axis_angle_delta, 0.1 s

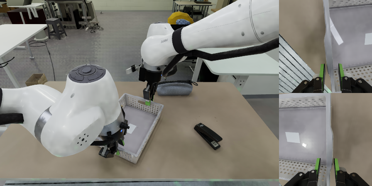R 491 -42 77, -16 8 -98, 88 -44 -18, 29. L 246 83 78, 16 -8 -98, 88 -44 18, 28. Camera -67 19 571, 78 -2 -62, -2 -100 1

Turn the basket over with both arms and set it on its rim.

right position: 0.1 0.0 -0.2; rotation: -0.70 0.26 0.66 0.1; gripper: 0.0
left position: 0.1 0.0 -0.2; rotation: 0.46 -0.43 0.77 0.1; gripper: 0.0
